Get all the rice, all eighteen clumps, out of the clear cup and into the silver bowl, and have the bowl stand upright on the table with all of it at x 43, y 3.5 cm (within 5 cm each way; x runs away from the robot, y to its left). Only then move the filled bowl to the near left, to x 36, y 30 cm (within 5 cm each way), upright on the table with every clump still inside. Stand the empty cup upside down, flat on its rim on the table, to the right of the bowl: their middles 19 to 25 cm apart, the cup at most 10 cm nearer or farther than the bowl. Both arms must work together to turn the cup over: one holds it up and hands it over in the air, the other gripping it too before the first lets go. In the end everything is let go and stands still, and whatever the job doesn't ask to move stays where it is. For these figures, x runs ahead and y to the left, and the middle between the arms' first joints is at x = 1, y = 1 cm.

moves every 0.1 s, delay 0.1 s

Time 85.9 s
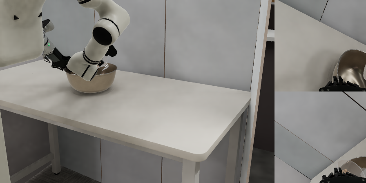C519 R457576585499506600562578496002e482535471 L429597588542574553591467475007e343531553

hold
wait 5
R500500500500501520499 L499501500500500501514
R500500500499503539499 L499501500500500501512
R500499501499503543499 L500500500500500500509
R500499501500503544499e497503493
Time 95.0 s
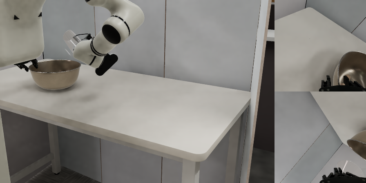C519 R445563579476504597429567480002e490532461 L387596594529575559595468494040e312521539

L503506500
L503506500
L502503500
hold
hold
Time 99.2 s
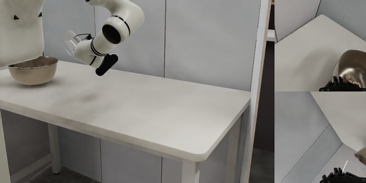C519 R445563579476504597429567480002e490532461 L361596603529575560595468494007e298504535

L499506500
L499506500
L500506500
L501504499
Re497502497 L500502498
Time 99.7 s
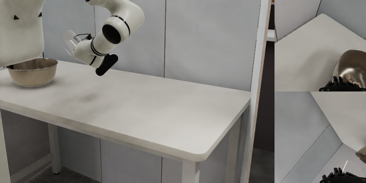C519 R445563579476504597429567480002e490532461 L361598603530574560594468494007e298505534

Re497502497 L499502498
L499502498
L499502499
L499502499
L499502499
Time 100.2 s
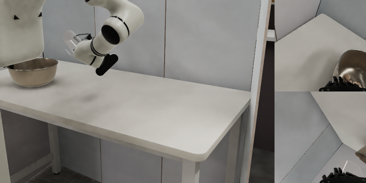C519 R445563579476504597429567480002e490532460 L361598603530574560594467494007e299505534

L499502499
L499501499
L499501499
L498499498499501500540
L498496497500501500540
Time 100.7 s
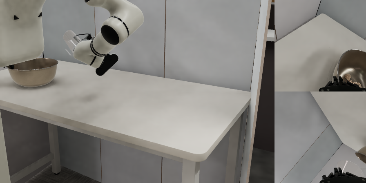C519 R445563579476504597429567480002e489533460 L361598603530575559594467494014e298501536

L496474494494498501540
L493455490488496502526
L504449493488497500513
L518454491488497496505
L529463491490498494500
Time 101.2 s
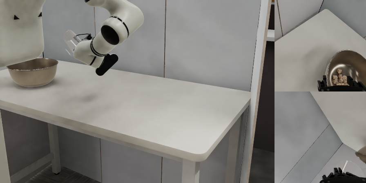C519 R445563579476504597429567480002e489533460 L366579596531585544593463507059e299480548

L529470494492498494500
L530476494492498494500
L530478494493499494500
L532480494493500494500
L532482493493500495500
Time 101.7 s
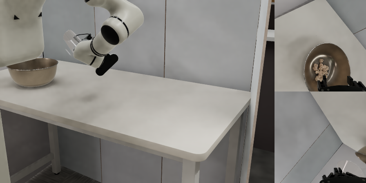C519 R445563579476504597429567480002e489533460 L380569591538587532588456516059e306467556

L533481495494500494500
L533483494494500494500
L533484494493500494500
L534485493493501495500
L535485493492502495500
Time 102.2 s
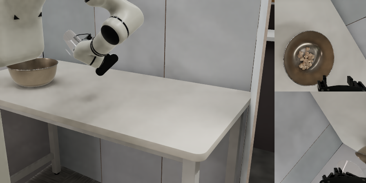C519 R445563579476504597429567480002e489533460 L398561587547586520583450523059e313465563

L535486492492503494500
L534487492493502494500e510511511
L533488492493503494500
L520494494495502497500
L516495496496502497500
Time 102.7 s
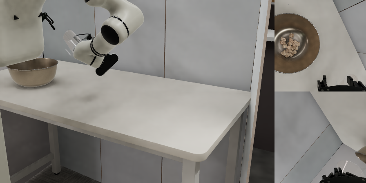C519 R445563579476504597429567480002e489533460 L411556584554584508580446525059e318468568

L518494495496504497500
L514495497497502497500
L511496496497502497500
L512496497497503497500
L509497498498502498500
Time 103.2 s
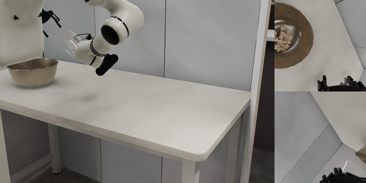C519 R445563579476504597429567480002e489533460 L418554582559581500579443524059e320472570

L508498498499502498500
L508497498499503498500
L506498499
L505498499499502499500
L506498499499503498500
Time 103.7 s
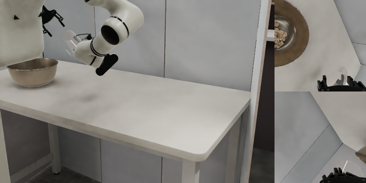C519 R445563579476504597429567480002e489533460 L421553582561579496578441522059e321475571

L505498499
L504499499499502498500
L504498499499503498500
L505499498499503497500
L506499498499505496500
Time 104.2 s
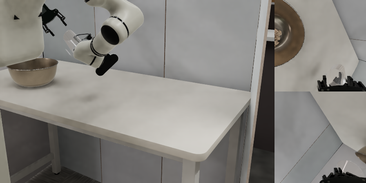C519 R445563579476504597429567480002e489533460 L423552581563577492577439519059e322477571

L503500499499503498500
hold
hold
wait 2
L508504498
L516509497
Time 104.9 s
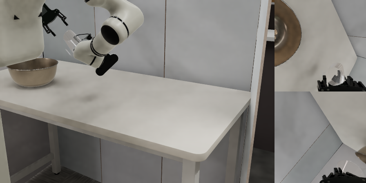C519 R445563579476504597429567480002e489533460 L425553580564576490576438518059e323480572

L518510497
L514509498
L511509499
L509508499
L508506500
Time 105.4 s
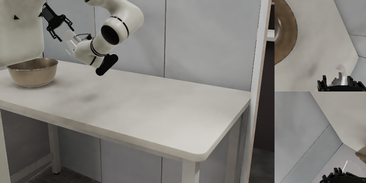C519 R445563579476504597429567480002e489533460 L431558579564576490576438517059e328484575

L506505500
L506504500
L505504500
L505503501
L504503501
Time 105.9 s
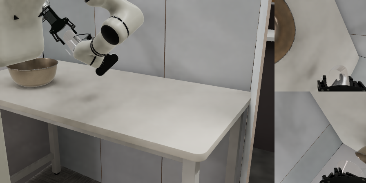C519 R445563579476504597429567480002e489533460 L433560579564576490576438517059e330485575

L504503501
L504504501
L503502501
hold
hold
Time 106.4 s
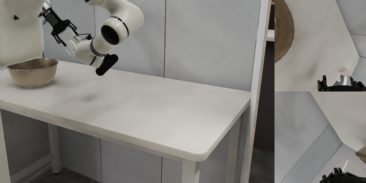C519 R445563579476504597429567480002e489533460 L434562578564576490576438517059e331486576

hold
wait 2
L500500500500500501460
L500500500500500501460
L500500500500500500460
L499501499500500500460
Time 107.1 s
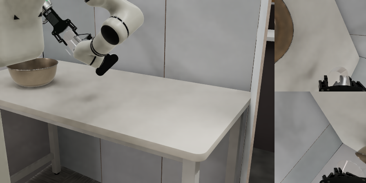C519 R445563579476504597429567480002e489533460 L435562579564576490576438517052e332486576

L499501500500500500460
hold
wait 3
R501500499500500500540
R502501497500500500540
R509507487500500500540
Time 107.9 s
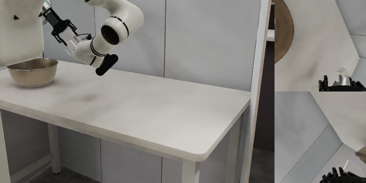C519 R445563578476504597429567480030e490532459 L435562579564576490576438517052e332486576

R515512478500500500530
R520513473500501499517 L501507499508500501490
R519510471500501499508 L501514498516500502490
R517508469 L503513496520503502490
R516506469e503495472 L504511499521505502490
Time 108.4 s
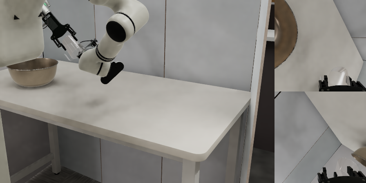C519 R453567564476503597428567480059e494529451 L434568578561579506579439506052e335487577

R513504470e501495471 L503514497519505505490
R511505470 L501517495517503507490
R508502475 L503516494517503508490
R508501480 L504516493516504509490
R505500483 L505516493514504510490
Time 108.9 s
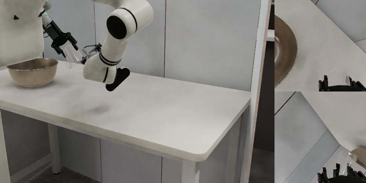C519 R457568552476503597429567480059e495527442 L433576578551582527586451486052e346496577

R505500485e495498482 L504516492513504511490
R503500488e493499483 L504516493512504512490
R502503489 L505517492511504513490
R502502492 L504519492510504514490
R502500493 L504520491508505515490
